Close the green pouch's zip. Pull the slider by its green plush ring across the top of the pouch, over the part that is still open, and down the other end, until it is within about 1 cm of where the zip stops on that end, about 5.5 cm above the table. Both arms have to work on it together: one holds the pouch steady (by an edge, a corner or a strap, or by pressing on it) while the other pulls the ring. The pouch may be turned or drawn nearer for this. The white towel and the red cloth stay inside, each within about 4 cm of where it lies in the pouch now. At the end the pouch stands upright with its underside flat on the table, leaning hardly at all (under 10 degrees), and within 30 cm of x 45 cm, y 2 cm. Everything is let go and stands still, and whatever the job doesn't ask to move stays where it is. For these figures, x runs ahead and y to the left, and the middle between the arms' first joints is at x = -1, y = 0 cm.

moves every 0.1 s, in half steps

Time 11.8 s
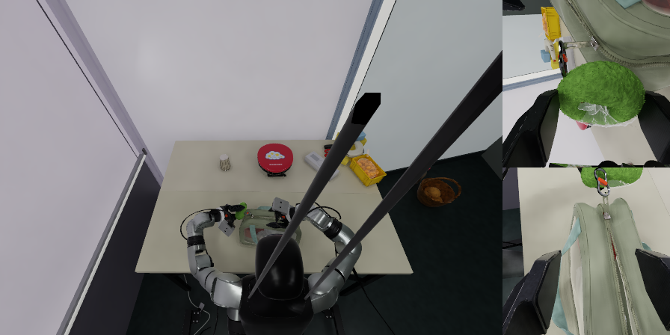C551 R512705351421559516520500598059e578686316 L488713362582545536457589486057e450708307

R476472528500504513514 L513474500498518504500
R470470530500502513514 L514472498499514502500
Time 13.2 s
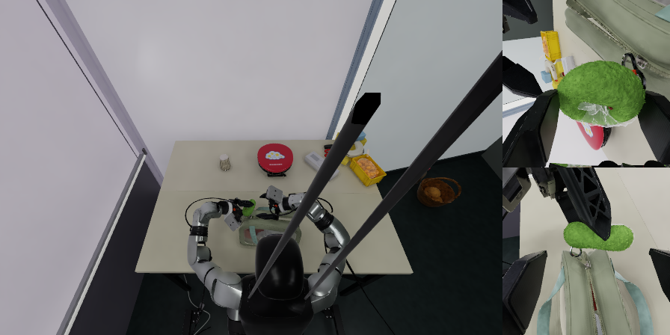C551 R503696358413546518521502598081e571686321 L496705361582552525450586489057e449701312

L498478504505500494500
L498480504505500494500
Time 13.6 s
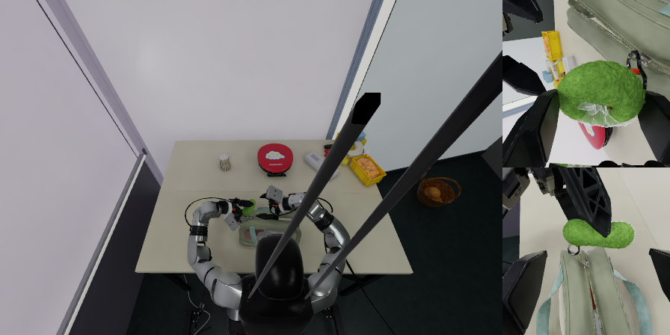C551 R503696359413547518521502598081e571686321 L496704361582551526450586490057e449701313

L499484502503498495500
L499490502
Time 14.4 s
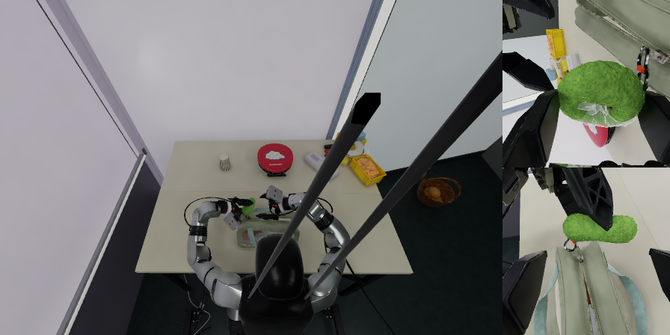C551 R503696359413547517521502598081e570686321 L496702361583549527452587490057e449700313

R469518514
R472514513
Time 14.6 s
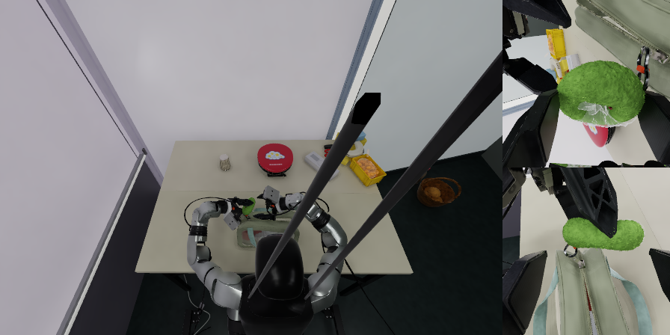C551 R500698359413547516520502598081e568686322 L496702361583549527452587490057e449700313

R474514512
R475514511
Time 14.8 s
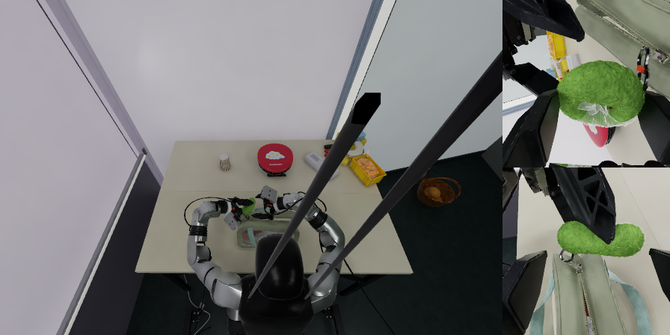C551 R498699360413547517520502598081e567687323 L496702361583549527452587490057e449700313

R472514507
R479510508
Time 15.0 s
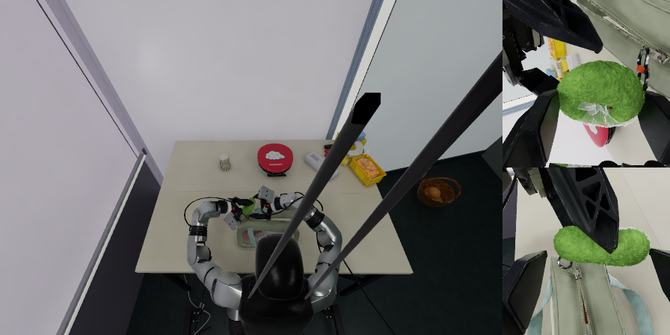C551 R496701361413547517520502598081e565688324 L496702361583549527452587490057e449700313

R482508505
R483506503
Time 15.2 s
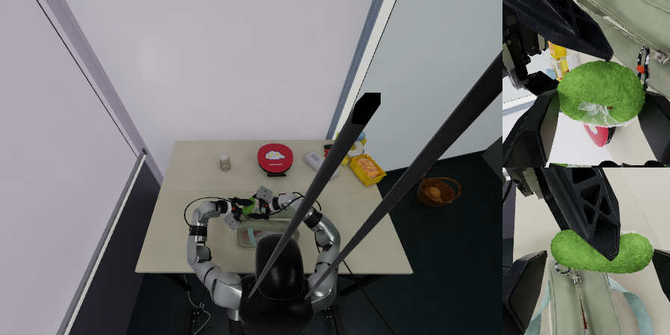C551 R495701361413547517520502598081e564688324 L496702361583549527452587490057e449700313

R485506504
R483506503
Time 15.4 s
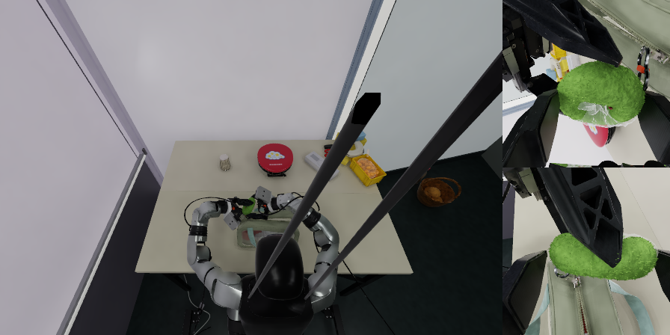C551 R494702361413547517520502598081e563688325 L496702361583549527452587490057e449700313

R483506503
R488504501502500501460
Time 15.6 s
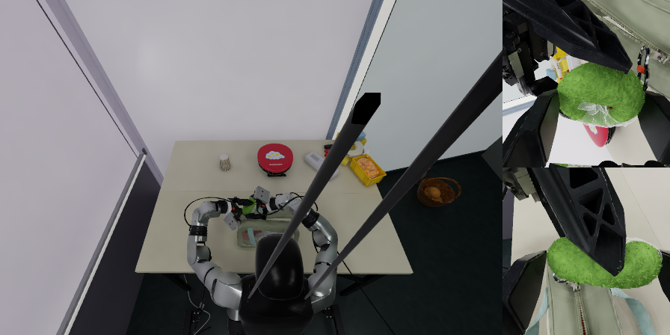C551 R492703362413547517520502598081e562688325 L496702361583549527452587490057e449700313

R495500502502500501460
R496498498502500501460
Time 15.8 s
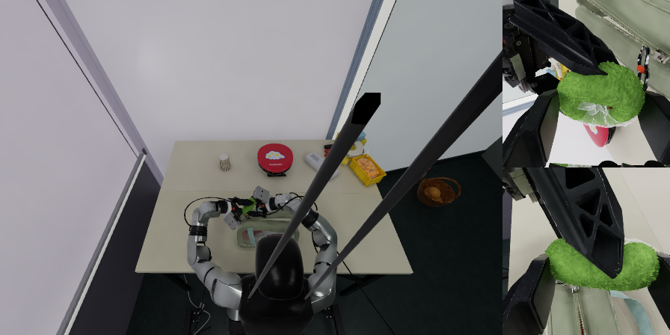C551 R492703362414547517521502598062e562689325 L496702361583549527452587490057e449700313

R496500498502498501460
R496498498502498501460
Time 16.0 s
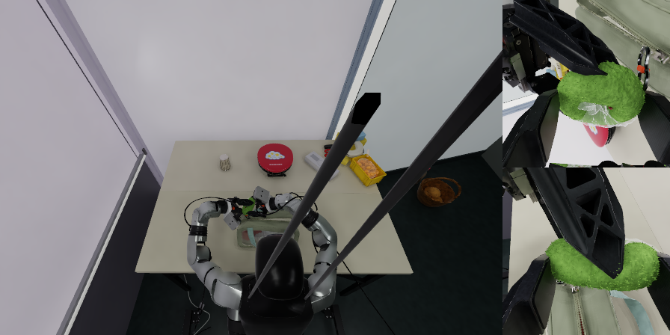C551 R492703362414547517521502598061e562689325 L496702361583549527452587490057e449700313

R496498498502498501460
hold
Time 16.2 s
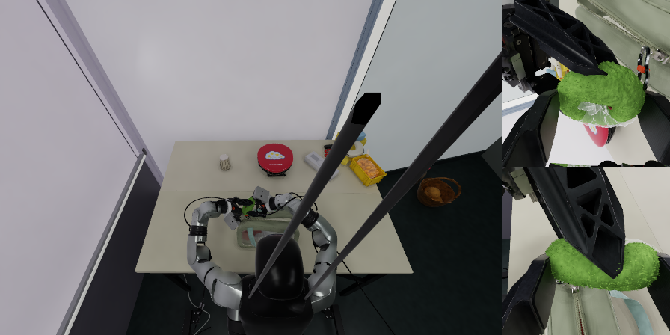C551 R492703362413547517521502598061e562689325 L496702361583549527452587490057e449700313

hold
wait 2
L501500498500502500514
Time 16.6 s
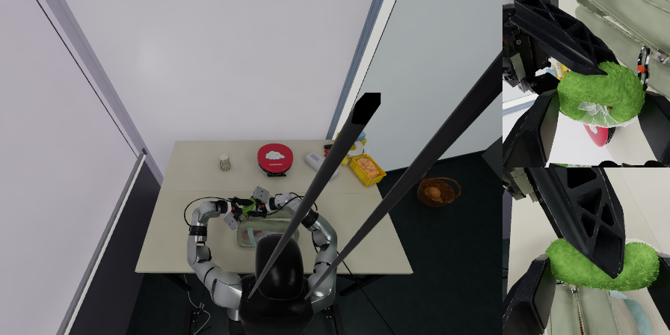C551 R492703362413547518521501598061e562689325 L496702361583549527452587490059e449700313

L501500498500502500514
L501502498500502500509
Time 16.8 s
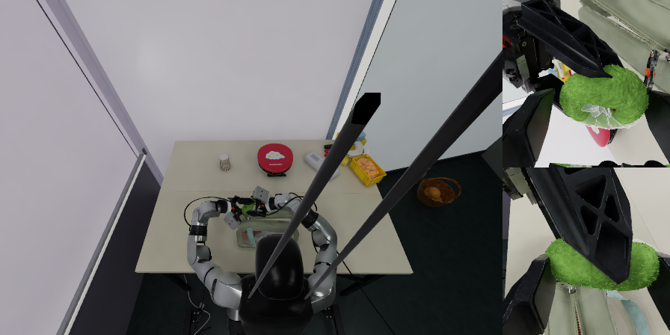C551 R492703363413547518521500598061e561689325 L496701361584548527453588491070e449700313

L500506500
L500506500
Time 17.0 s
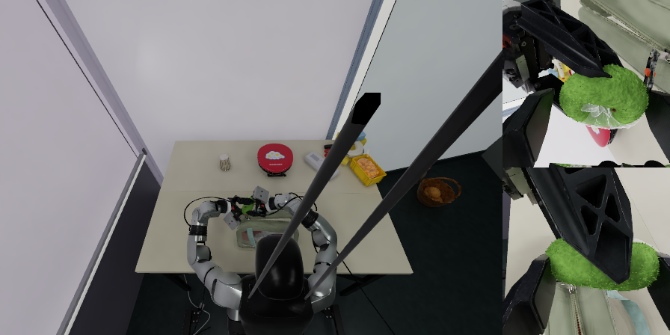C551 R492703363413547518521500598061e561689325 L496701361584548526453588491070e449700313

L500506500
L500504500
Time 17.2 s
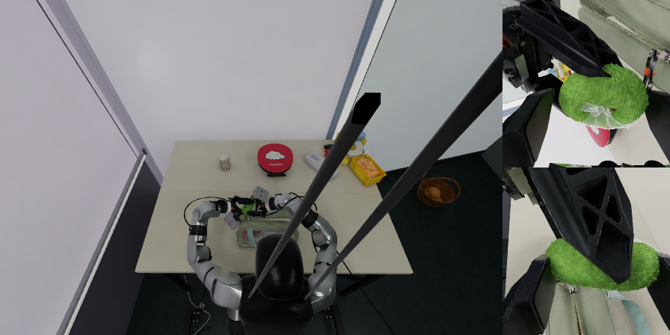C551 R492703362413547518521500598061e561689325 L496702361584548526453588491070e449700313

L481492493489494499506
L462482487480488495506
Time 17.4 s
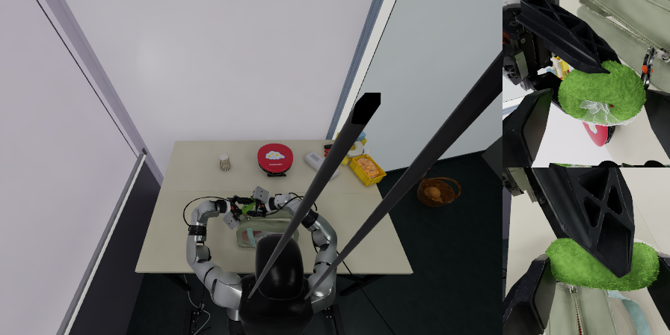C551 R492703362413547518521501598061e562689325 L494701361583549527453587487074e448699312

R516504494498502499490 L451476482470484493509
R531510490499502497490 L451476482465482490506
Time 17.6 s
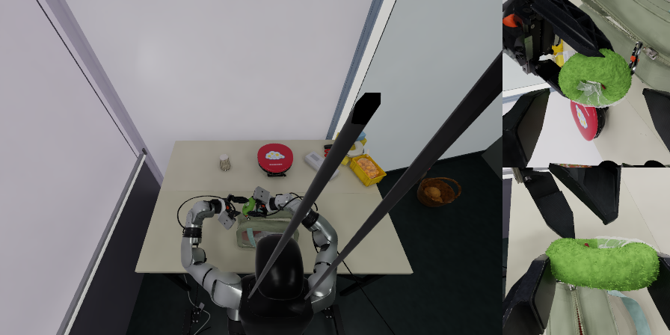C551 R493703362414548518521500598061e563689325 L490699359583550527455587477079e445697309

R540514485497500496490 L464490488461480493500
R540514481 L478504490460478495500e473472472
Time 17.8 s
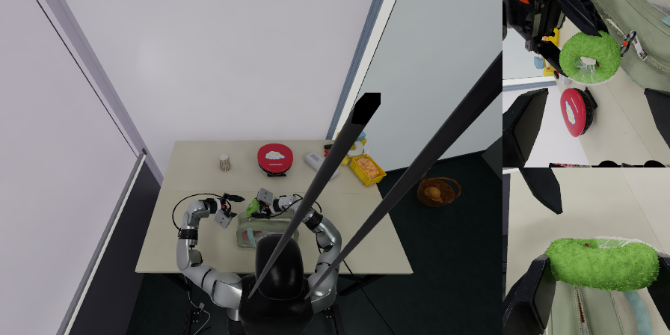C551 R497705361415549518521500598061e566689323 L487698358582551526459584465080e442695307

R538512480497498496490 L487514494459478498500e478474476
R538510480 L489520495459478498500
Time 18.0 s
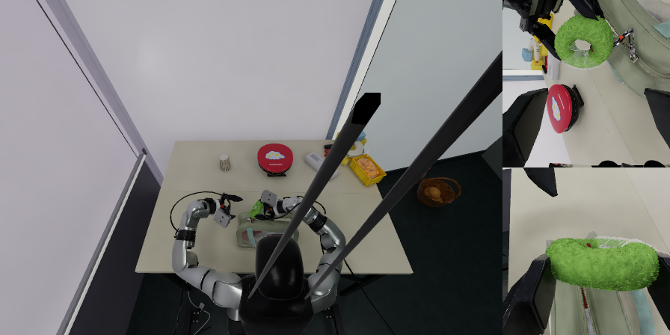C551 R501706359415550518521501598061e569690322 L485699358580554526461579453080e440692305

R535510481499500497490 L490522498457478498500
R539512483 L486522498459478498500
